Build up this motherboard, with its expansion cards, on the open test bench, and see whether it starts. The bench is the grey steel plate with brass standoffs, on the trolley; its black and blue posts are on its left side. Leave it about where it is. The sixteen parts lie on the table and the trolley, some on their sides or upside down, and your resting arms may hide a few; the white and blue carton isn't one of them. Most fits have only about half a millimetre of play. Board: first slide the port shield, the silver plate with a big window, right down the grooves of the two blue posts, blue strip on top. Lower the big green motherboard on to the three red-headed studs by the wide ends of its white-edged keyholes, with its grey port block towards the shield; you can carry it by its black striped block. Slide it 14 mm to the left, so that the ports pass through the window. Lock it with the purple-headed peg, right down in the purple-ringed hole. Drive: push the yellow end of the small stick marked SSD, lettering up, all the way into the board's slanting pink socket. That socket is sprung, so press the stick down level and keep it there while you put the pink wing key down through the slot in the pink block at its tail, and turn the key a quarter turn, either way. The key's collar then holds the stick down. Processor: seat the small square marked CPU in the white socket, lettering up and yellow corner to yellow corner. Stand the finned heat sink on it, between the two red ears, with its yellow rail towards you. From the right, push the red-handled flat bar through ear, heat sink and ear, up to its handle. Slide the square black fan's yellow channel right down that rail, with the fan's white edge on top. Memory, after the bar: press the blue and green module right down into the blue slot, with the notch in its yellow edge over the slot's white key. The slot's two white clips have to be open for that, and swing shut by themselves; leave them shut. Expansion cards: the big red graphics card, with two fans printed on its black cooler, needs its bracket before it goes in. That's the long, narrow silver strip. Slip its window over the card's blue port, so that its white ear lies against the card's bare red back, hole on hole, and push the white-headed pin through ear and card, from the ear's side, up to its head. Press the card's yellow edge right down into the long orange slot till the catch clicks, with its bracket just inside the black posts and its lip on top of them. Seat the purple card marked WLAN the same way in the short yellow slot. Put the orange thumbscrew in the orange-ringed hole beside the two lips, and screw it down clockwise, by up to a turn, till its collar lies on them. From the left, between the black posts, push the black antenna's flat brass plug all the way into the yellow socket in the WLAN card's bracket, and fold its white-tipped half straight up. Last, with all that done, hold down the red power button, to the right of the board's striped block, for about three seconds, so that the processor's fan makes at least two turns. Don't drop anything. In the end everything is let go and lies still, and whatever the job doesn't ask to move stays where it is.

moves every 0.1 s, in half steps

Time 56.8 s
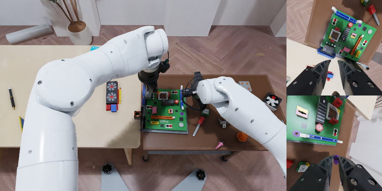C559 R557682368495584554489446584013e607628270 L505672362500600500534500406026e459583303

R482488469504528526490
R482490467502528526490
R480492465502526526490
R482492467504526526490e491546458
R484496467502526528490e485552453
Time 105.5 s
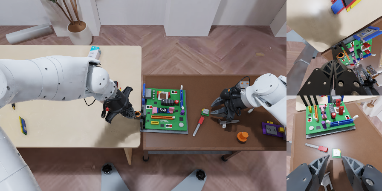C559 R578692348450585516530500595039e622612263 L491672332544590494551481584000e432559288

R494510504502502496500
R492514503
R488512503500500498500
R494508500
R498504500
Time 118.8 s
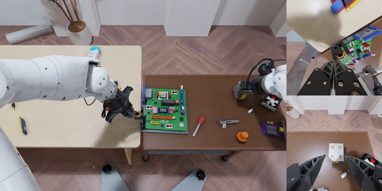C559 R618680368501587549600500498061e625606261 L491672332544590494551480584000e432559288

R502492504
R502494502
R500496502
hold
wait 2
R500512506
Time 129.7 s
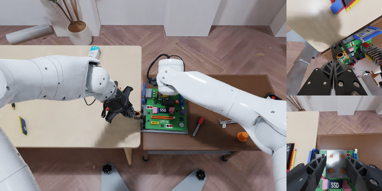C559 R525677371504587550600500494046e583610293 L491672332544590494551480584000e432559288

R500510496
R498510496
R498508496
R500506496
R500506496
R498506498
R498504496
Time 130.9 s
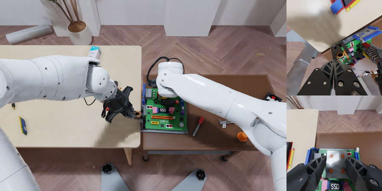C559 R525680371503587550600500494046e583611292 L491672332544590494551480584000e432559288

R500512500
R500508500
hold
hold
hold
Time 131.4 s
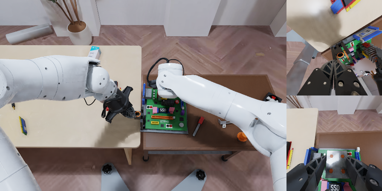C559 R525682371504587550600500493046e583612292 L491672332544590494551480584000e432559288

R500500500500500500514
R500500500500500500509
R499482488500500500507
R497462478
R496450476
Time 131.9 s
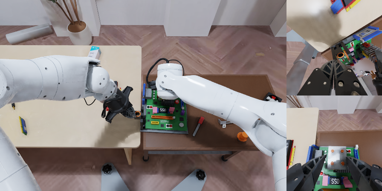C559 R525678367504587549600499493054e585611292 L491672332544590494551480584000e432559288

R499444478
R508448473492506507500
R514452469483512511500
R540466471479516513500
R554484468477516514500e547470487
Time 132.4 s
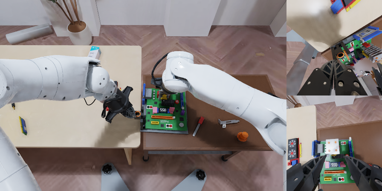C559 R529670358500593536599506484054e591607290 L491672332544590494551480584000e432559288

R551492477482514507500e537466489
R553498484488512503477
R559510476484512507477
R570516471480514507487
R545512479486508505500e529486486
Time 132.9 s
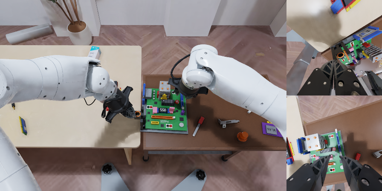C559 R543671352497598521596509472032e601604286 L491672332544590494551480584000e432559288

R541518481488508503500e525486486
R555520480486510503500
R569526477484514505500
R547520483488510503500
R543528479486510503500
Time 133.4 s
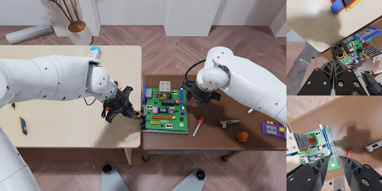C559 R554677347495599510593508463032e607603282 L491672332544590494551480584000e432559288

R546538475482512503500
R560544474480514503500
R539530481486508503500
R529530484486510501500
R523534484484512501500
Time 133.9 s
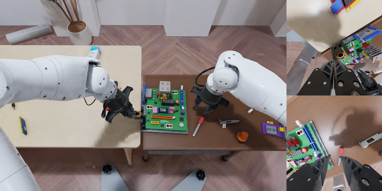C559 R564685342493600497588505453032e608606281 L491672332544590494551480584000e432559288

R523534484484510501500
R517528487486508503500
R511520491490504503500
R506518494494502500500
R500518494496502500500
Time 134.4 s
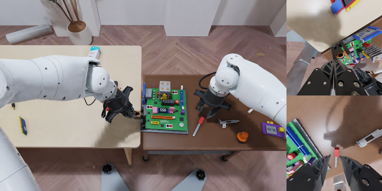C559 R567690340492599489586502449032e607608281 L491672332544590494551480584000e432559288

R497518492496502500500
R500516494496502500500
R500516494494502500500
R498518494494504500500
R498512496e494518498
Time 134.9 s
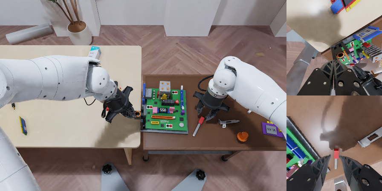C559 R567694340492599486585499447032e605610282 L491672332544590494551480584000e432559288

R500506496e498516496
R496502498
hold
hold
hold
R500514496
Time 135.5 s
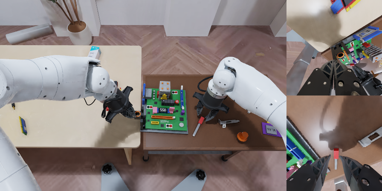C559 R567695339491599486584500446032e604612282 L491672332544590494551480584000e432559288

R498524494
R498524494
R498520496
R498518496
R498518496
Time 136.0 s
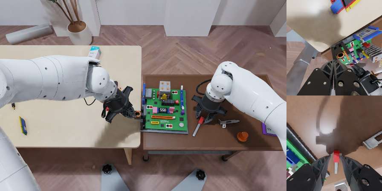C559 R567699339491599485584500446032e604614282 L491672332544590494551480584000e432559288

R498512496
R500512498
R498514498e494518496
R500512496e496518496
R496506496498500504468
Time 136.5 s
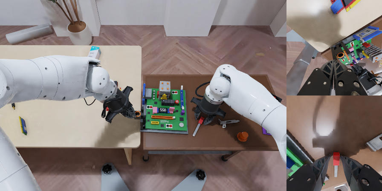C559 R566703338491598485584499446025e603616281 L491672332544590494551480584000e432559288

R498500500498500502468
R500500500500500500482
R498500500500500500485
R498500500500500500485
R500500500500500500485
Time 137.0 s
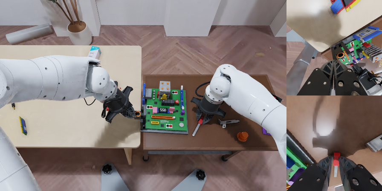C559 R566703338491598485585500447016e603616281 L491672332544590494551480584000e432559288

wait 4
R500478500 L507500491506498506500
R500456500 L517500485513496509500
R503452508510510499490 L528498470517498515500
R503460514518520499490 L532500464521498519500
R503466512518526499490 L537498457525498518500
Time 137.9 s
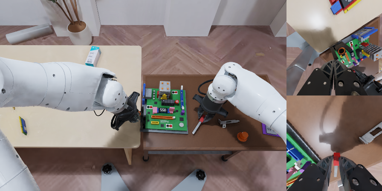C559 R566695338490599491579502438016e608614278 L496673328532594511550474582000e437553286

R501466514518532499490 L537498457525498518500
R503464518516534499490 L537498455523498520500
R503464520514534501490 L537498457521498521500
R502464524510536503490 L532498464517500515500
R504464528508536503490e503508492 L526500470515502511500
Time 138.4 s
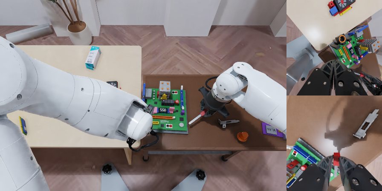C559 R567687342490599506555510417016e613612274 L504672320516594531552465578000e447548287

R502468532504536504490e496512498 L515502481507500508500
R498476528501538508490 L507502487
R496484530497538510490
R498488532495536510490
R498494534493536511490
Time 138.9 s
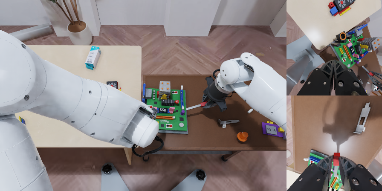C559 R567683350486599508523511403016e610614276 L505672318514594532553465577000e449548287

R498496534493534511490e471522516
R496502534491534513490e463528518
R490512529485534517490
R486524535487526515490
R483530547489518511490
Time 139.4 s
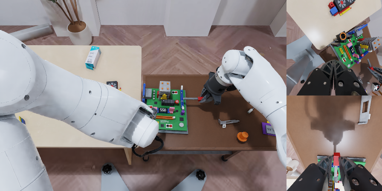C559 R565687358476597502495501400016e601618281 L505672318514594532553465577000e449548287

R488514533494510506490
R484508527e459512517
R480514527e453514517
R467522518
R479520515
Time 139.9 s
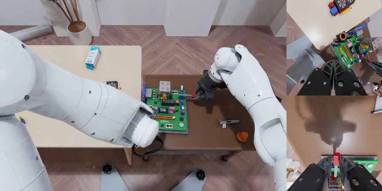C559 R560692364475597502492500400016e590620287 L505672318514594532553465577000e449548287

R489510513
R489496511
R487494509
R485494509
R484494507
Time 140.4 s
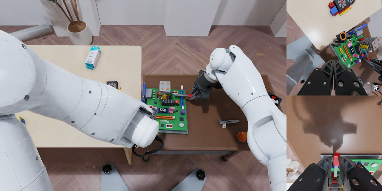C559 R557693365474597501492499400016e586620288 L505672318514594532553465577000e449548287

R486494507
R487494509
R488494507
R496494506
R500494506
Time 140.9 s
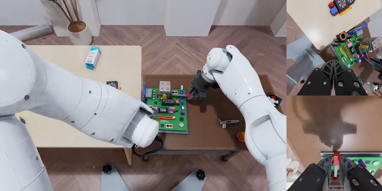C559 R555693366474597501492499400016e584620289 L505672318514594532553465577000e449548287

R500494506
R500494506
R500492506
R500494504
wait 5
R496500502500496498490
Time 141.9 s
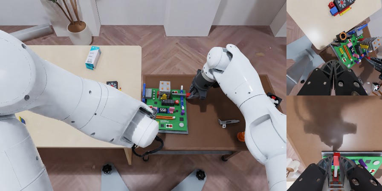C559 R555692366475597502493500400016e584619289 L505672318514594532553465577000e449548287

R494498502500494498490
R494498500
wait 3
R498504498
R494504498
R492504499
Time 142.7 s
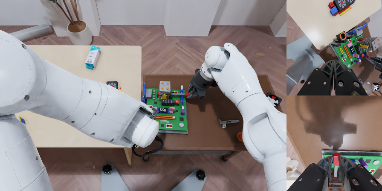C559 R553692367475597501495500400016e582618290 L505672318514594532553465577000e449548287

R492504501
R494504500
R494502500
R492500501
R490498501
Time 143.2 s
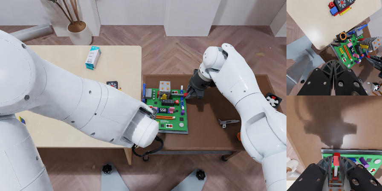C559 R552693367475597501495500400016e581619290 L505672318514594532553465577000e449548287

R492498501
R496500500
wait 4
R490500501
R484500501
R482500501
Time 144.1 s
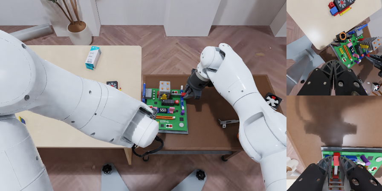C559 R549692367475597501495500400016e580619291 L505672318514594532553465577000e449548287

R482500501
R482500501
R482500501
R482500501
R480500501
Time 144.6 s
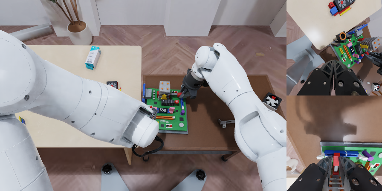C559 R544693367475597501495500400016e577618291 L505672318514594532553465577000e449548287

R480498501
R480498501
R480500501
R480500501
R484498501
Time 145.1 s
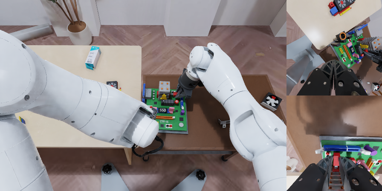C559 R540693367475597501495500400016e574618292 L505672318514594532553465577000e449548287

R490498501
R488498501
R486498501e480500503
R486498501e480500503
R484500499
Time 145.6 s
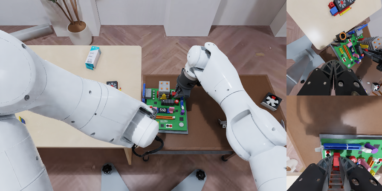C559 R538692368477597501495500400016e572618292 L505672318514594532553465577000e449548287

R486500499
R488500499
R490500499
R492500499
R492500499
R492500499
R494500498
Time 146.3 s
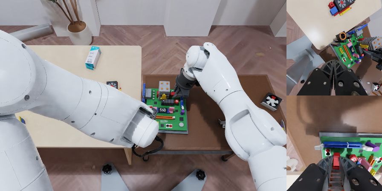C559 R537693368476597502495500400016e571618292 L505672318514594532553465577000e449548287

R494500498
R496498500
hold
hold
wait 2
R500500500500500500514
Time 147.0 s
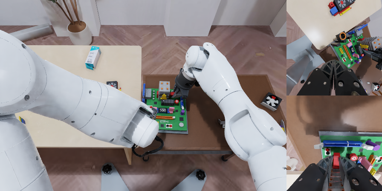C559 R536693368475597501495500400016e571618292 L505672318514594532553465577000e449548287

R500502498500500500509
R506482500500500500506
R518464499
R528460502507496491500
R530462506515492487500
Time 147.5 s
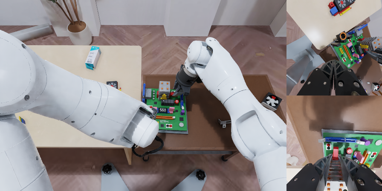C559 R537684368476597504498503400024e577618291 L505672318514594532553465577000e449548287

R544476497519486481500
R561488488520482477500
R575498483520482477540
R581502481518484477540e582494468
R567506483513490481540e565484478
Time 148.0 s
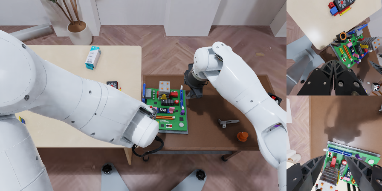C559 R550681365491598518515519403063e594619285 L505672318514594532553465577000e449548287

R569502487511490481523
R575498489513488481510
R585502486513490481500
R583508482511490481500
R583514480509490481500
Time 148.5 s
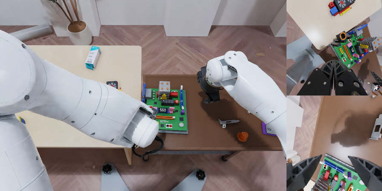C559 R565679362502596528527526407079e606617279 L505672318514594532553465577000e449548287

R583514480509490481500e552482462
R555512484505494488500e536480476
R557506488505496488500
R570502491509492485500
R587508486509492481500
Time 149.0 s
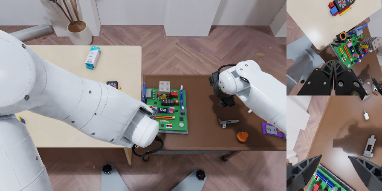C559 R582680359512593536539529412079e616613271 L505672318514594532553465577000e449548287

R555510486505496488500
R555516482503496488500
R569516483505492486500
R585518478505492482500
R555514484503496488500
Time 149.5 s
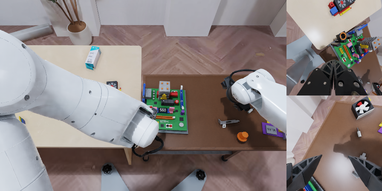C559 R595681357519589542547529417079e622611263 L505672318514594532553465577000e449548287

R553516484503496488500
R569516485505492484500
R585520478505492482500
R555514482503496488500
R555516482501496486500
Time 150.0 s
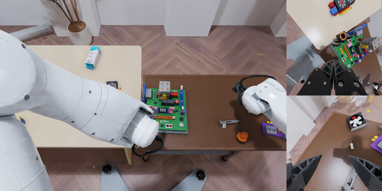C559 R610683354526584548556527421079e627609256 L505672318514594532553465577000e449548287

R567518485505494482500
R585522478505494480500
R555518482501496488500
R555518484501496484500
R569518487505492478500
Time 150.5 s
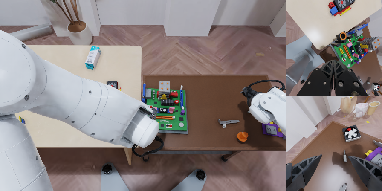C559 R623685353534577554564523427079e629609251 L505672318514594532553465577000e449548287

R583526480502492476500
R581526483502492474500e506510476
R573526485502492474500e503514480
R561526486503494478500
R551522491503496478500
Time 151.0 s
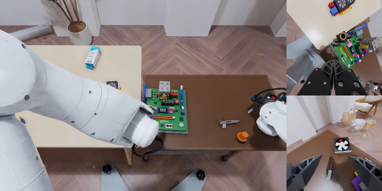C559 R639689352545566560573511433079e630610247 L505672318514594532553465577000e449548287

R544520495501496478500
R532520496501494482500
R524516496501496486500
R520516497499498490500
R516514501499498492500
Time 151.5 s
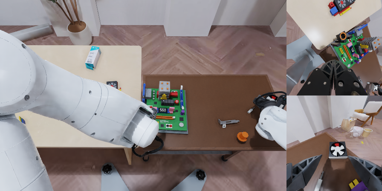C559 R645692353551559563576503435079e629612248 L505672318514594532553465577000e449548287

R516514501500498494500
R514516501500498494500
R516516503499500492500
R512514499
R508508495
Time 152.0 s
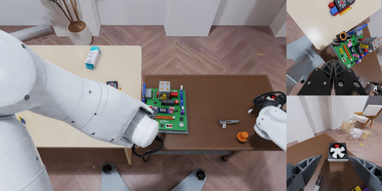C559 R647694355552557563577501436079e628614250 L505672318514594532553465577000e449548287

R507506491
R508506493
R508506493
R508506493
R506504494
R504502496
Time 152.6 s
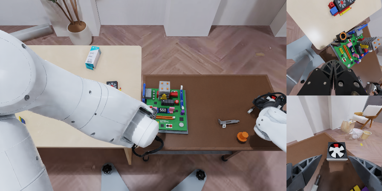C559 R647694354553557563577500436079e628614250 L505672318514594532553465577000e449548287

hold
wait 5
R507508510
R515516517
R517522519
R515522519
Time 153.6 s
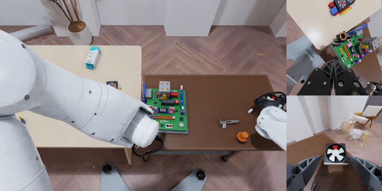C559 R650696357553556564577500436079e627615252 L505672318514594532553465577000e449548287

R509516511
R507512510
R507512510
R505510510
R505508510
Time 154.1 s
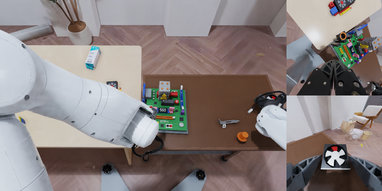C559 R653700359553556563577500436079e624618255 L505672318514594532553465577000e449548287

R505510510
R502506506
R501506508
R503508510
R503506508
